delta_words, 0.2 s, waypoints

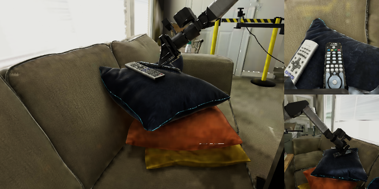R 92 204 799, -78 61 12, 34 27 90, 60. Camera 112, 0 40 92, 100 -1 0

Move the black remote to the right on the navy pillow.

R right 4 down 16 near 4 tipnear 1 tipright 1 close 1
